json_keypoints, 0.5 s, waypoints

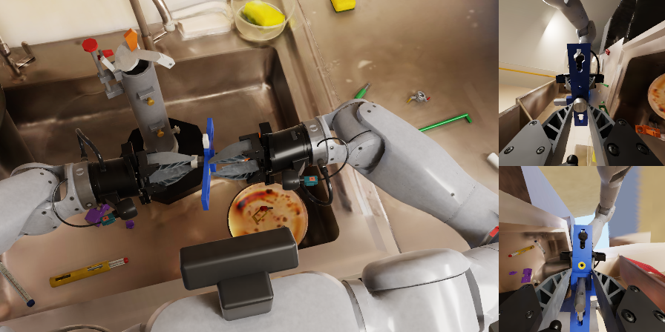R 303 -5 353, -4 100 -1, 18 1 98, 30. L 326 38 348, 6 -100 1, -18 -2 -98, 20. Camera -71 19 1115, 43 -9 -90, -21 -98 0
{"right": {"points": [306.8, -124.7, 353.9, 298.2, -5.1, 328.6, 306.9, -4.5, 377.7]}, "left": {"points": [318.7, 157.5, 347.7, 322.5, 37.3, 329.0, 329.5, 38.0, 368.0]}}

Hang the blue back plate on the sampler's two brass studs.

{"right": {"points": [306.7, -124.7, 354.0, 300.7, -4.9, 343.3, 304.2, -4.7, 363.0]}, "left": {"points": [316.7, 149.6, 347.4, 322.2, 29.7, 338.5, 325.8, 30.0, 358.2]}}
